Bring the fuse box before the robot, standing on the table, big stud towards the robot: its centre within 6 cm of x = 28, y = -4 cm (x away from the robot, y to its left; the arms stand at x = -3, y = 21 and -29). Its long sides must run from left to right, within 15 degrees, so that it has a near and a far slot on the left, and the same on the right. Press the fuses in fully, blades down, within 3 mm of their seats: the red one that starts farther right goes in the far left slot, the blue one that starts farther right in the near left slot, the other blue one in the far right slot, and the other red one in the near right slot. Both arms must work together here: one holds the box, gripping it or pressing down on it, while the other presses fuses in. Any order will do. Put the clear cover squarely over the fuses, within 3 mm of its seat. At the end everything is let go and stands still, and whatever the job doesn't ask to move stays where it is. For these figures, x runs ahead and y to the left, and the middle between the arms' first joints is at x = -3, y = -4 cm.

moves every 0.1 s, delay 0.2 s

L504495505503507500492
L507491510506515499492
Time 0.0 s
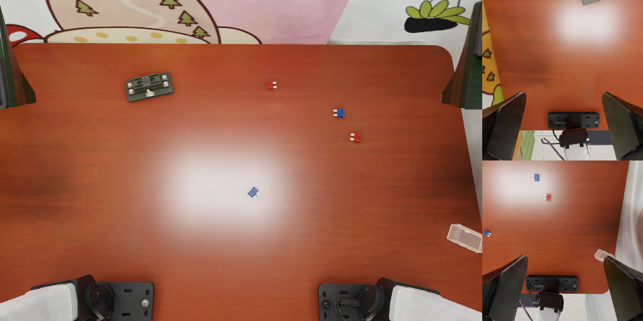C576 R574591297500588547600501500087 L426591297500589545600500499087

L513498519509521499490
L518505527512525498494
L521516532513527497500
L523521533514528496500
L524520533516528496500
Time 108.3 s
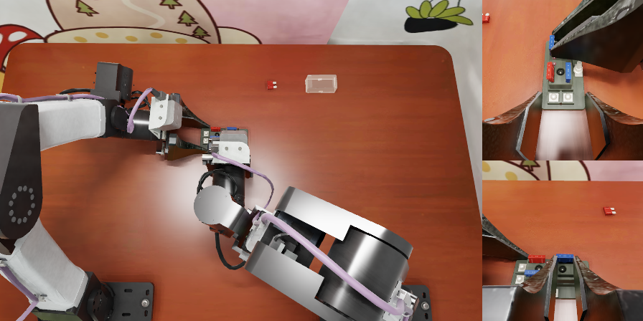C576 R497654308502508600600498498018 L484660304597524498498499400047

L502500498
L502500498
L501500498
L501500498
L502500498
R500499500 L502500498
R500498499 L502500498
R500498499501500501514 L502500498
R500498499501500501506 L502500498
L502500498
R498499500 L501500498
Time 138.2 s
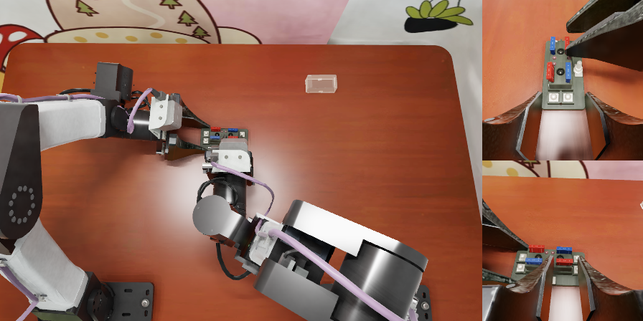C576 R497650304501509600600497499027 L484660304597524498498499400047

R527480518 L500500500500501501518
R535486524498499500500 L499500502
R531491523498498500500 L499500502
R529493523498496500540 L497495503
R528493523499495500540 L495489503
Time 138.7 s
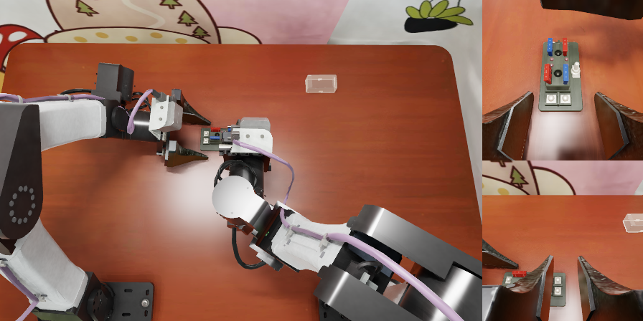C576 R507644311503511599600498497027 L485660303597524497497499400069

R528492523499495500540 L494486503
R528492523500495501518 L492477502
R527491524501495501511 L493469502
R525492522501495501500 L492463503503500498500
R525492523502494501500 L491453506506500496500
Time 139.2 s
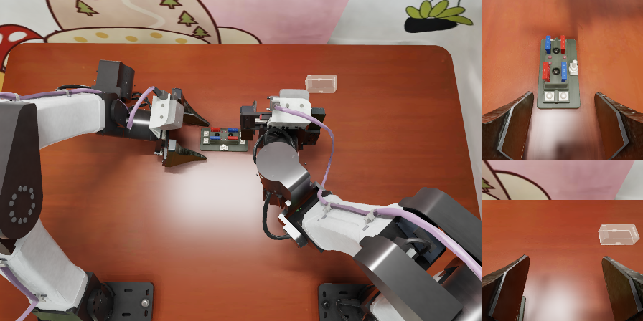C576 R521646320503516599600498498083 L483660302596528495497494400069

R526494524502494501500 L491443509508500494500
R520493521502494501500 L493446509509500493500
R520495522503494501500 L492442507508500493500
R520498524503494501500 L491440505507500493500
R514497521503495501500 L493447506507500493500
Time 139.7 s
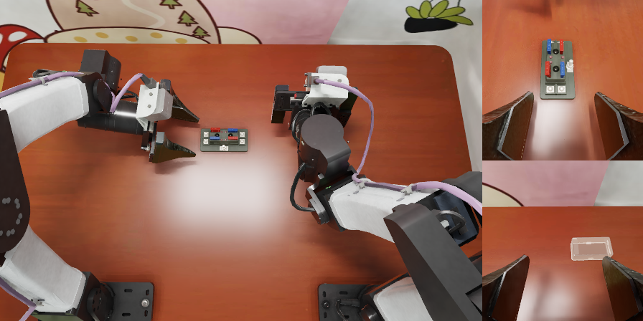C576 R534647328502520598600498499083 L479651302595531495497492400069

R509492520505496501500 L492446505508500493500
R502485519507495502500 L491448503507500493500
R502486519507496501500 L490448504507499493500
R505486518507497501500 L491451505507499493500
R504485518508498501500 L493456502506499494500
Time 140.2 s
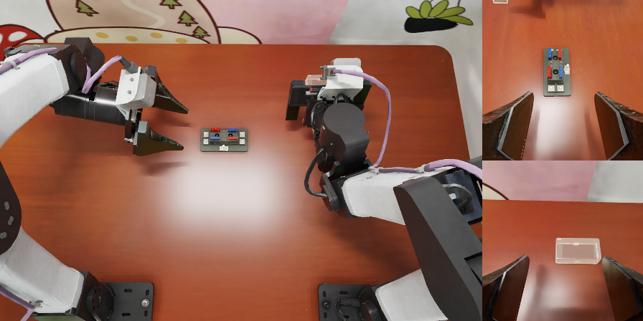C576 R540652331499525597600499502083 L474640304595530494496493400069

R502483516508498501500 L496461502506499494500
R501484515509499501500 L499468503506498494500
R500486514509499501500 L500472504507498494500
R500489514509499501500 L501474506507498494500
R500489513509499501500 L501475507508497494500
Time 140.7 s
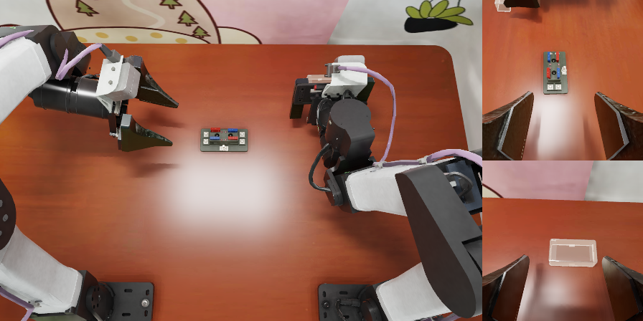C576 R541655333497526597600499503083 L472635303595530492494492400069

R500488513509500501500 L501475509508497494500
R500485513509500501500 L501476509508497494500
R501484513509500501500 L502476509508497494500
R501482513509500501500 L503480506506497494500
R501481513509500501500 L503487504503498495500
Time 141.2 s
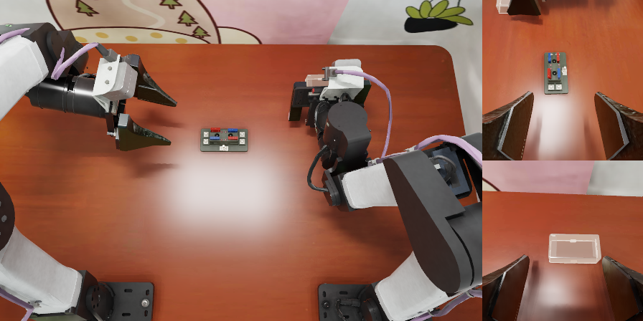C576 R541658333497526596600499503083 L472632304596529494495496400069

R501481512509500501500 L502494502501499497500
R501481512509500501500 L501499501
R501482512509500501500
R501484511507500501500
R500487508506500501500 L500502500
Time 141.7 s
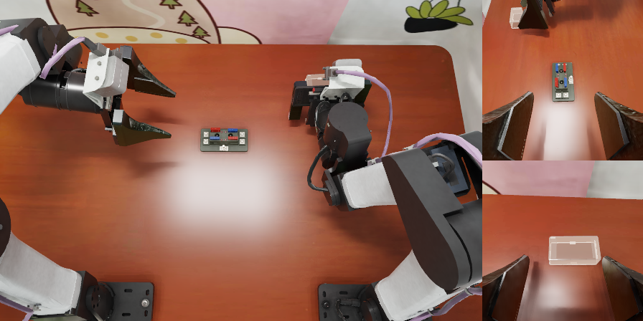C576 R541656334497523597600499503083 L472628304597525497497500400069

R499492504503500500500 L500502500
R499497501 L500502500
L500502500
L500502500
L500502500
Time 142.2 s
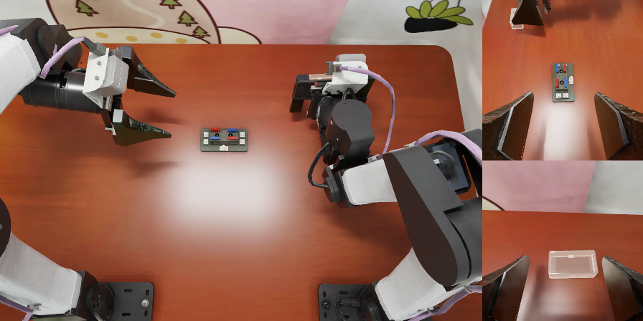C576 R541653336497518598600500503083 L472628304597525497497500400069

L500502500
L500502500
L500502500
L500502500
L500502500
L500502500
L499502500
L499502500
L500502500
L500502500
hold
L499502500
R500502502499496500500
R499503505499493500500
R501500508500493500500
R503498511502496500500
R503494512504498501500
R504491513507499501500
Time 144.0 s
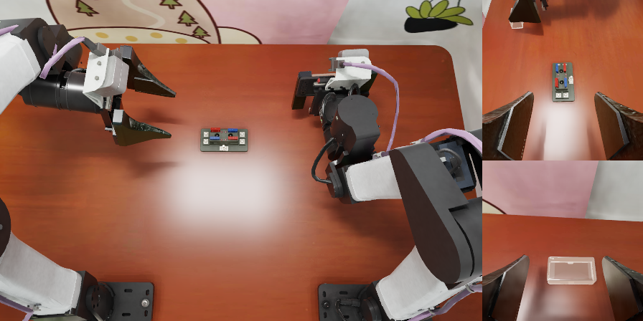C576 R542651339493516598600500507083 L472628304597525497497500400069

R504500508505500501500
R503508505503500500500
R501511501
R501510501501499500500
R501507501501499500500
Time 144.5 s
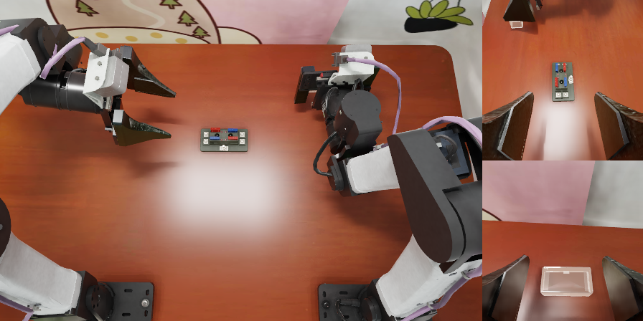C576 R543654341493516598600500507083 L472628304597525497496500400069

R501506501
R501506501501500500500
R501506500501500500500
R501505500501500500500
R501506500500500500500
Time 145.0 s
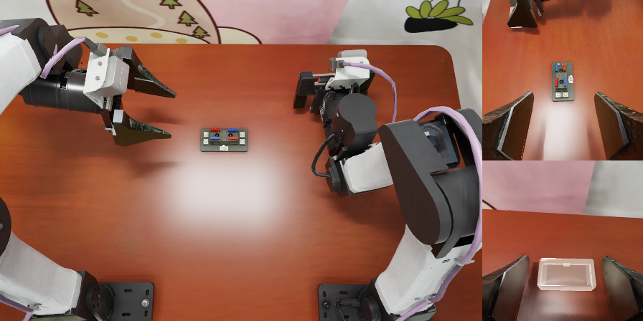C576 R543658341493518598600500507083 L472628304597525496496500400069

R501506500
R501503500
R501502500
hold
hold
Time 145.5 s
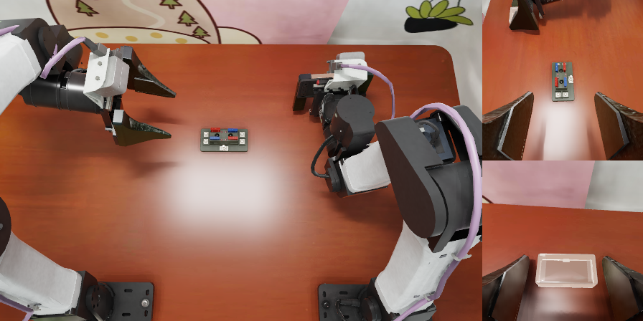C576 R543660340493520598600500507083 L472628304597525496496500400069

R501500501502500500492
R501500501502500500492
R501499501501500500484
R501498501501500500484
R501498501501500500484
R500498501501500500484
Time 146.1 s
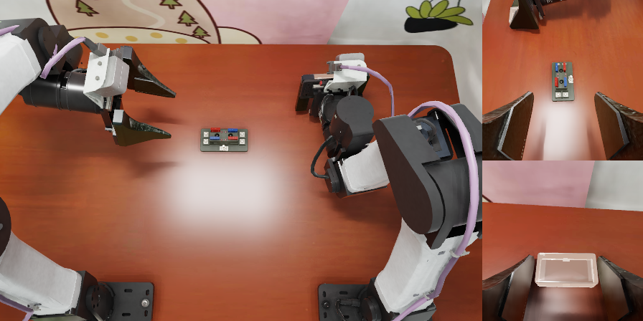C576 R543661340493519598600500507064 L472628304597525497496500400069

R500499500501500500484
R500500500500499500492
R500501499500499500492
R500494499499500500492
R499485499
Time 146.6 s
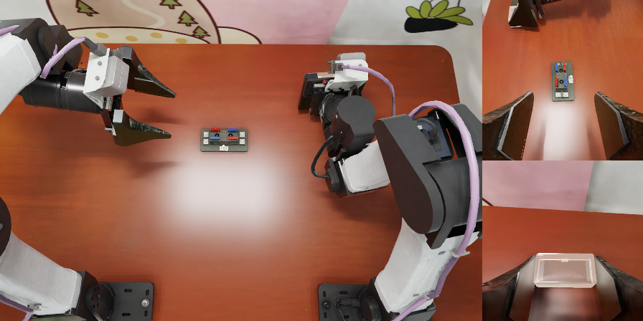C576 R543660341493518598600500507063 L472628304597525497496500400069

R494472494
R488458489501501500490
R479460480501502501490
R471478470498502501490
R472497464494504500490
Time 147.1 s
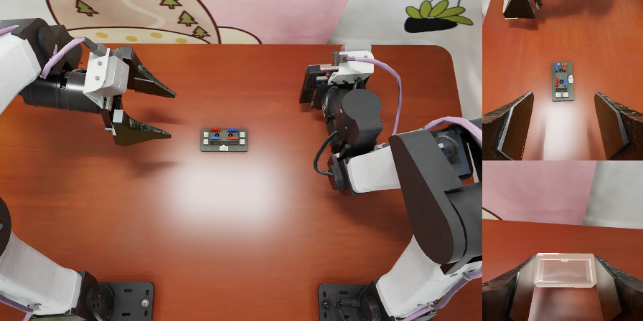C576 R540646341491512599600501509063 L472628304597525497496500400069

R475504463493506500490
R478502464495508501490
R478498465497508501490
R479500464498509501490
R480501464498509501490
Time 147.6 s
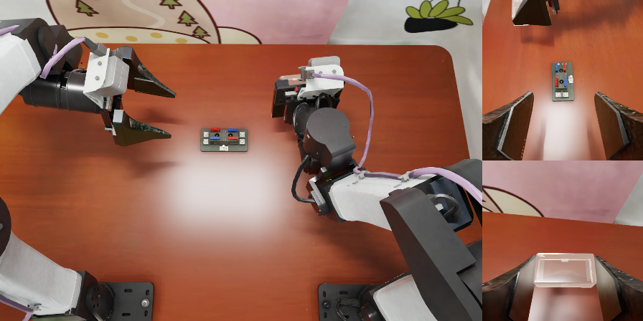C576 R524644329489514598599500512063 L472628304597525497496500400069

R481501464498509501490
R482500464499510502490
R483499464499510502490
R485500467499510501490
R486503468499510501490
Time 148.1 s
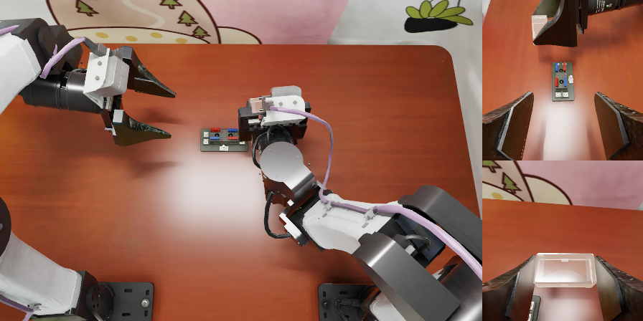C576 R510643317490513599599501510063 L472628304597525497496500400069

R484504469499510501490
R486504474500509501490
R487506477499509500490
R492509480498509498490
R493508481498508498490
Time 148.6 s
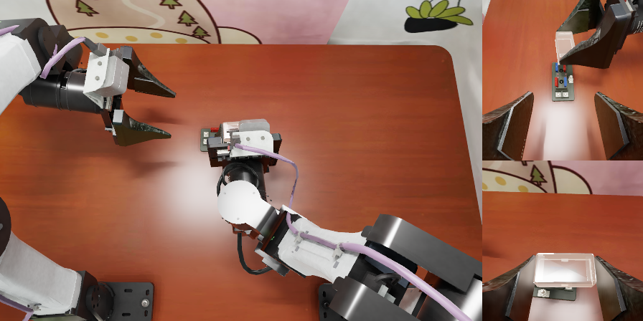C576 R499643306492511599600503508063 L472628304597525497496500400069

R495508482499507498490
R501509487498507497490
R502509489499507496490
R502508490499506497490
R500509489499505497490
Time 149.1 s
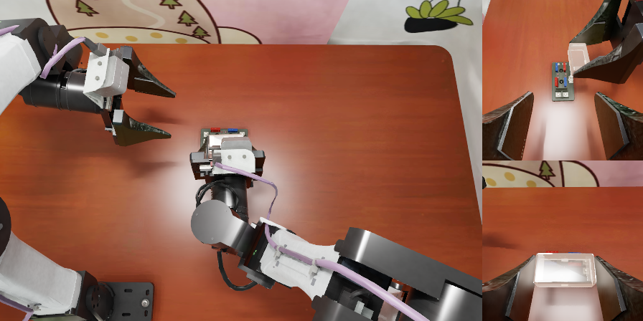C576 R494643301495511599600505504063 L472628304597525497496500400069

R501509489499505497490
R500508490499505497490
R500508489499505497490
R501508489499504496490
R504508491499504496490
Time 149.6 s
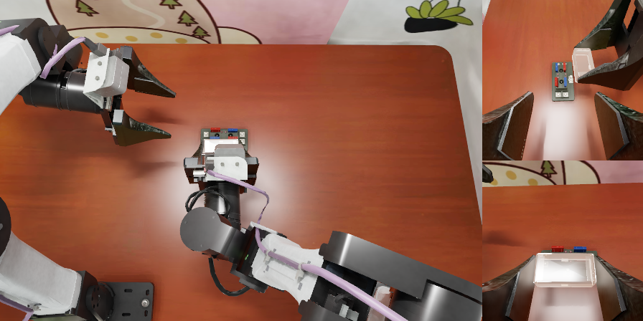C576 R491645299496510599600506503063 L472628304597525497496500400069

R506507494499504496490
R507506495499504496490
R506506495499504496490
R506505495499504496490
R505505496499503497490
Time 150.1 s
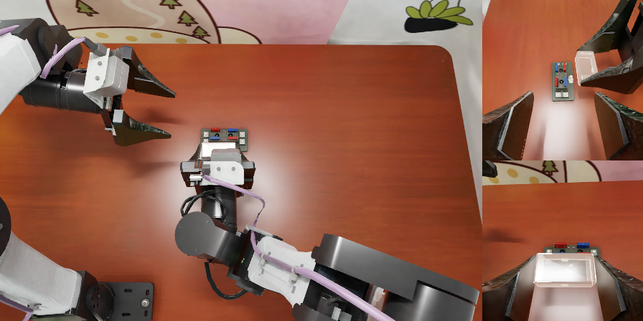C576 R491645298497510599600505502063 L472628304597525497496500400069

R504505497499502497490
R503503498
R502502499
hold
hold
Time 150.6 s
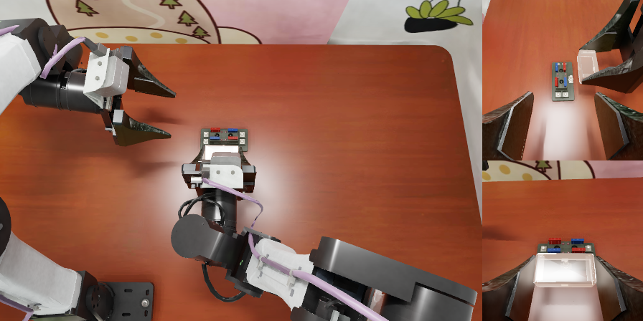C576 R492647296501511599600502499063 L472628304597525497496500400069

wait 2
R500497507
R501496514500499502490
R501497521
R499499525
R497499521501497502490
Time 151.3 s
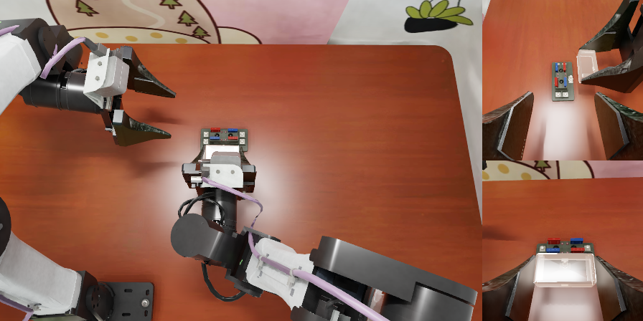C576 R493647298502511599600502498063 L472629304597525497496500400069

R494499518501496502490
R493498516501496502490
R494497517501497502490
R495496515501497502490
R495498513501497502490
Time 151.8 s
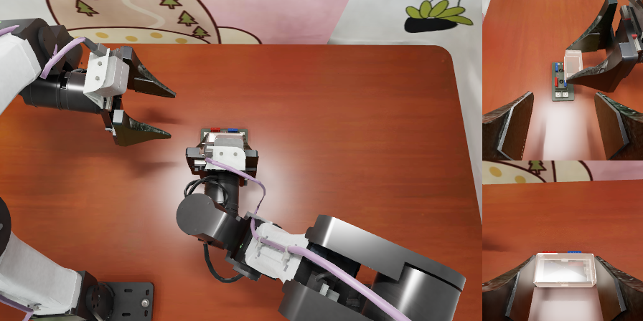C576 R493648304502512599600502497063 L472629304597525497496500400069

R495499513501497502490
R495499512501497502490
R496500510501497502490
R496500508502497502490
R496499507502497502490
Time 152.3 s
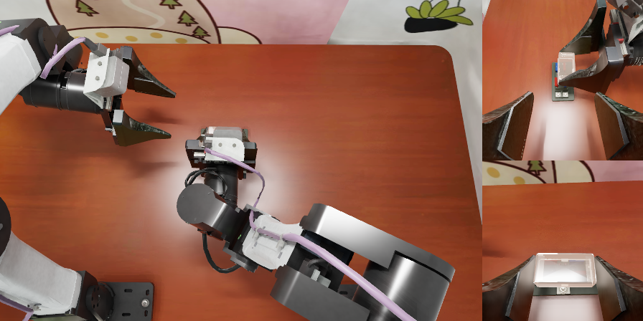C576 R493649307502512599600502497063 L472629304597525497496500400069

R496497506502497502490
R496494506502497503490
R497494506502497503490
R497495506501498502490
R498496506501498502490
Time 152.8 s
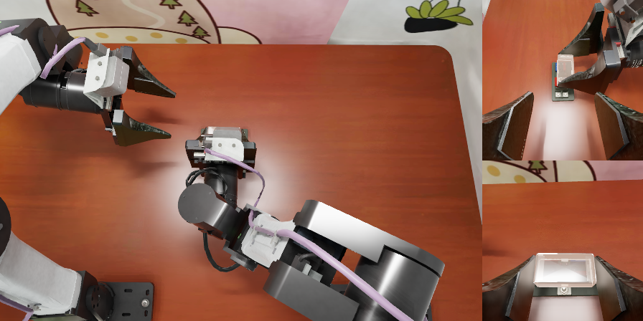C576 R493650307501512599600502498063 L472629304597525497496500400069

R498496505
R498497503
R498498501
R499498500
R500499500
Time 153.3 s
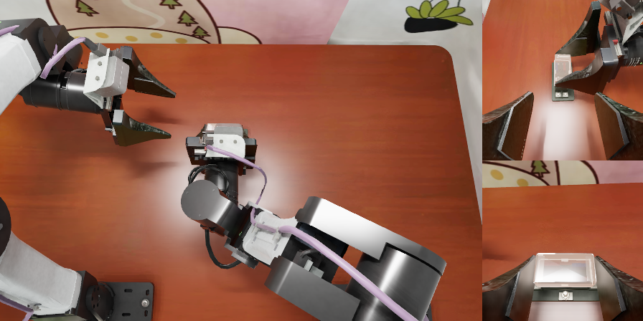C576 R492650308500511599600504500063 L472629304597525497496500400069

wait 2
R501500501
R501501501
R501501501
R501502501
R500504501
R501506500
R501507499
R501506499
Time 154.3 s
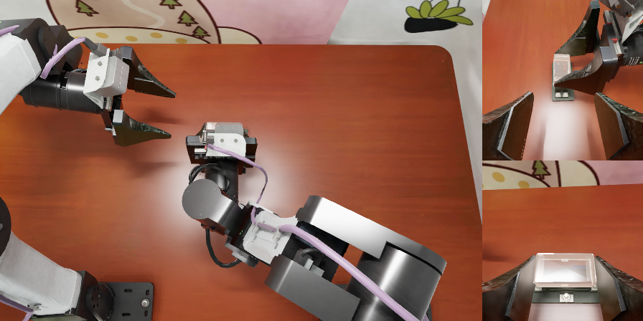C576 R492650309500511599600505500063 L472629304597525497496500400069

R501506498
R502506498
R502506498
R502506498
R502506498
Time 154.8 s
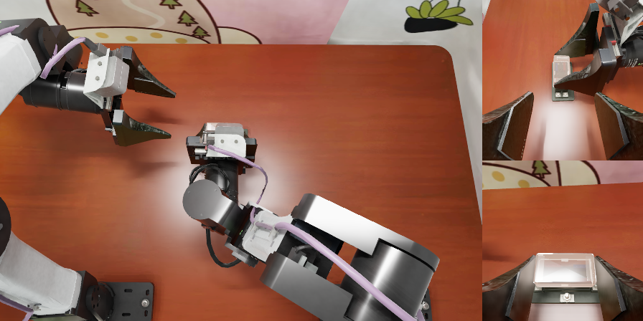C576 R492650309500510599600505500063 L472629304597525497496500400069

R502506498
R502505498
R502503498
R502503498
R502503498
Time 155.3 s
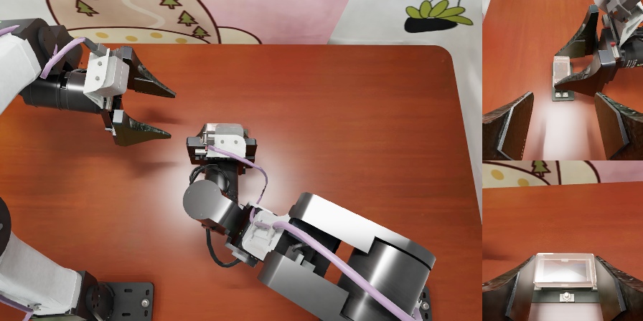C576 R492651309500511599600505500063 L472629304597525497496500400069

R502502498
R501502499
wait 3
R500501499
R500502499
R501502499
R501502500
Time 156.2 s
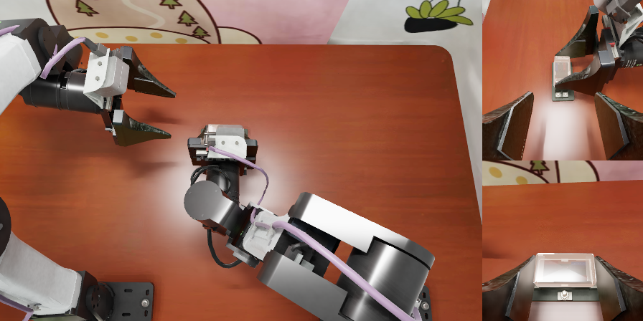C576 R493652308500511599600504500063 L472629304597525497496500400069

hold
R500502500
R500502501
R499502502
R498502502
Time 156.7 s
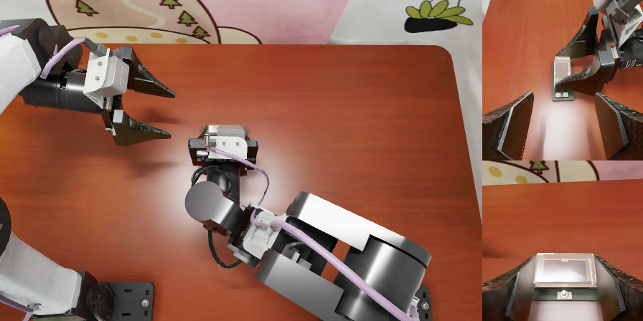C576 R493652309500511599600505500063 L472629304597525497496500400069

R497502503
R496501503
R495499503
R494498503
R494498503
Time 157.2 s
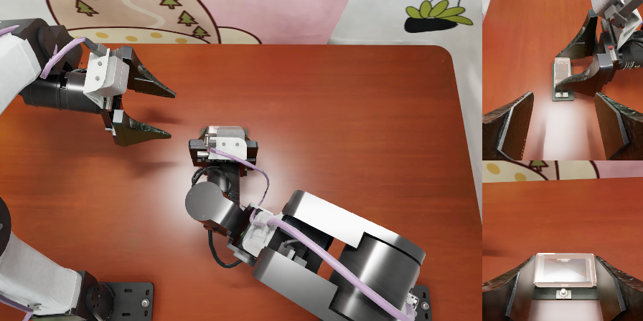C576 R493653308500511599600504500063 L472629304597525497496500400069

R494499503
R495499503
R496501503
R496503502
R496506502
R497509502
R497509502
R496503502
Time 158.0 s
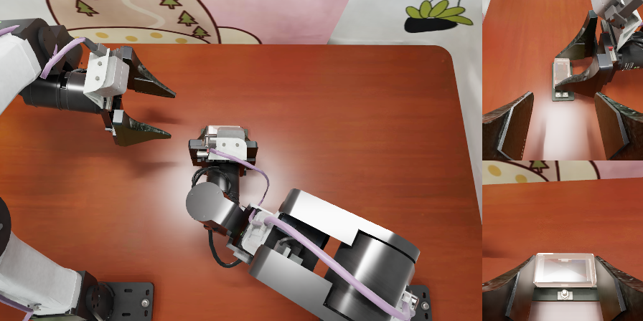C576 R493655309500511599600504500063 L472629304597525497496500400069

R495499502
R496499502
R496499502
R496499502
R496499502
R497499502
R498499501
hold
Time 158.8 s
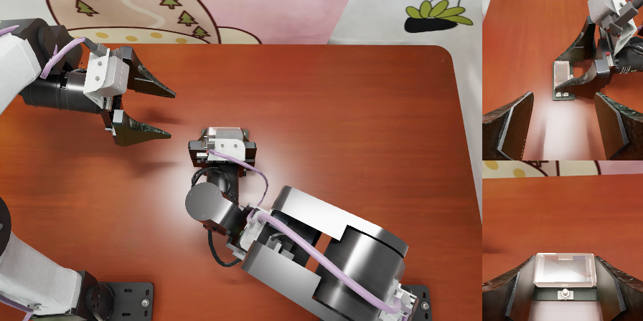C576 R492656309500511599600503500063 L472629304597525497496500400069

hold
hold
hold
R500500500
hold
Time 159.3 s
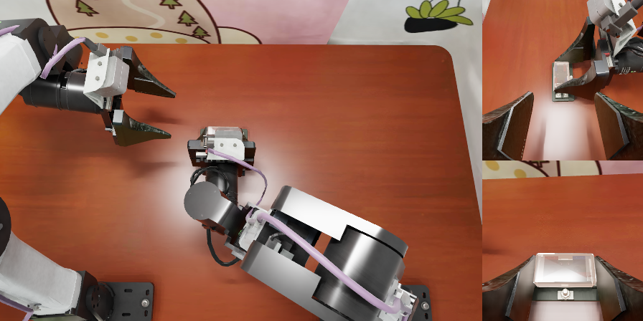C576 R492656309500511599600504500063 L472629304597525497496500400069

R500500500500500500514
R500500500500500500511
R500500500500500500509
hold
hold
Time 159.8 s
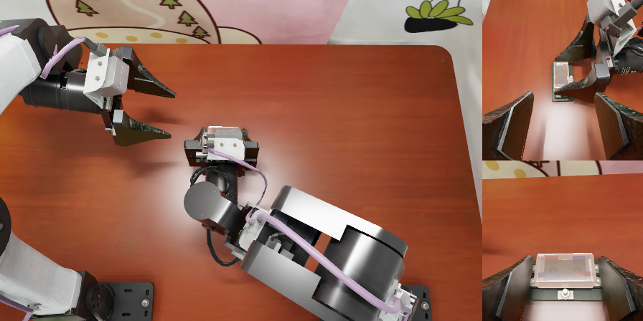C576 R492656309500511599600504500074 L472629304597525497496500400069

hold
R500495500
R500490500
R500479496
R499466493
R499452479
R500449465
R503458453
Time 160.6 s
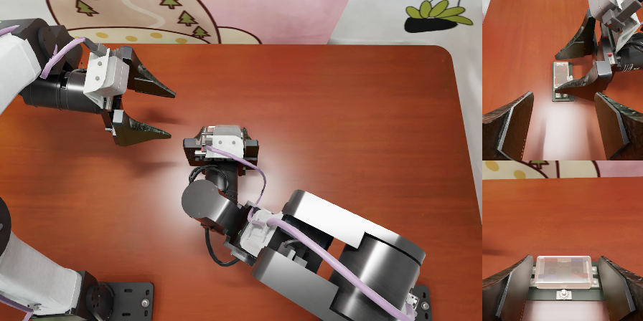C576 R491649308499511599600504500074 L472629304597525497496500400069

R511470450499503496500
R517488466499505494500
R520499481499506494500
R521505493499506494500
R518504496500505495500
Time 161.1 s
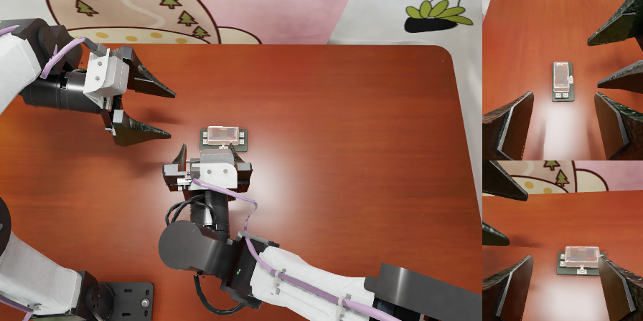C576 R488635294495510599600508504074 L472629304597525497496500400069

R514500496501504497500
R513499497501504498500
R510497497501503499500
R505496498
R502497498
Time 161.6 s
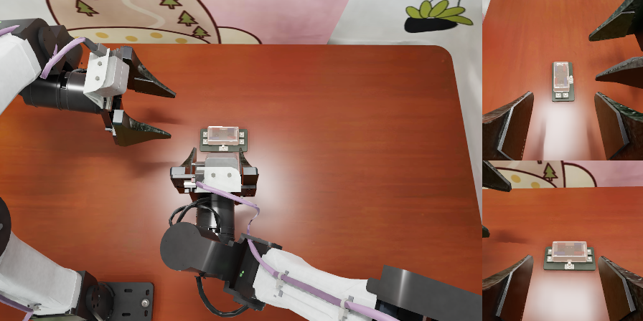C576 R492637293499511599600503501074 L472629304597525497496500400069

hold
hold
hold
hold
hold
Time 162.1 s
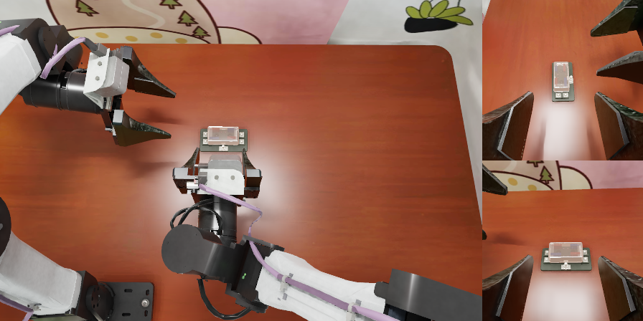C576 R492636293500511599600503500074 L472629304597525497496500400069

hold
hold
hold
hold
hold
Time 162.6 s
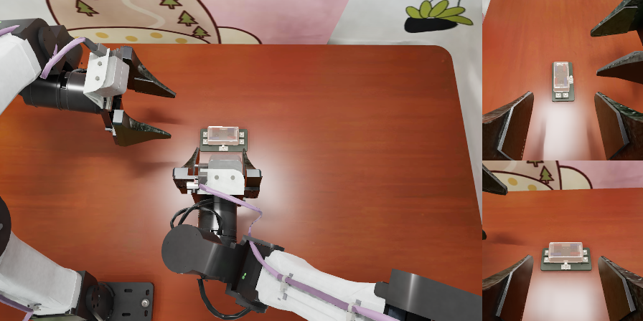C576 R492636293500511599600503500074 L472629304597525497496500400069

hold
hold
hold
hold
hold
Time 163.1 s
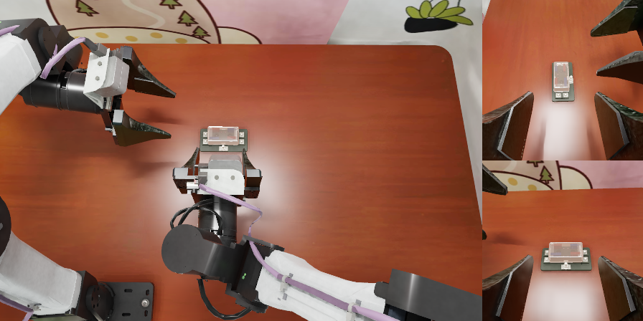C576 R492636293500511599600503500074 L472629304597525497496500400069

done
